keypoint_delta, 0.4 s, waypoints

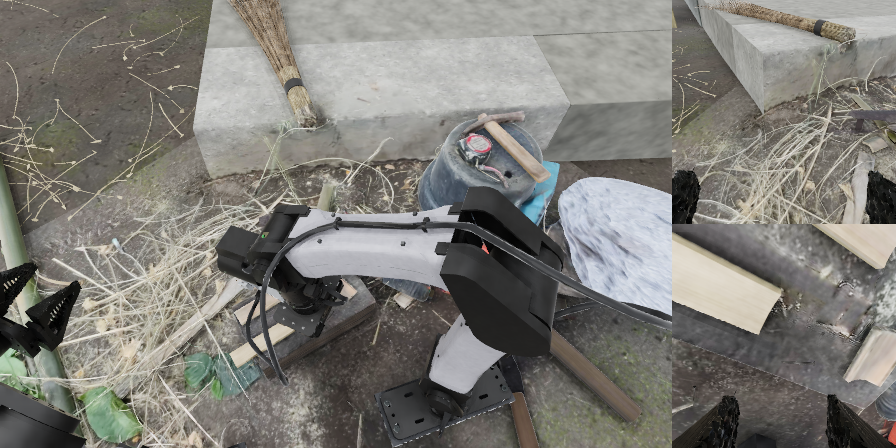R -27 670 280, 16 98 11, 43 -17 88, 44. L -397 547 276, 38 18 91, 92 -3 -38, 80. Camera 795, 0 83 56, 100 0 0

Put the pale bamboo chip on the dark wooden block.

R546492509452500520506504487 L501503498504492499495500501
